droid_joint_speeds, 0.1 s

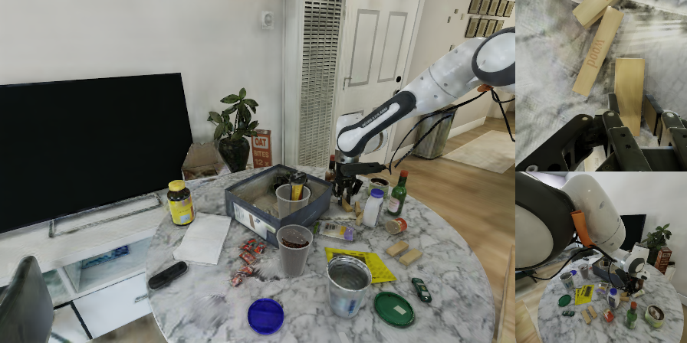R joints -34 59 18 -82 -17 130 24, 629 -218 19, -13 10 -99, 58 81 0, 30. Camera 263 606 579, 65 -62 -44, -70 -71 -3

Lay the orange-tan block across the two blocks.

[0.00, 0.00, 0.00, 0.00, 0.00, 0.00, 0.00, 1.00]
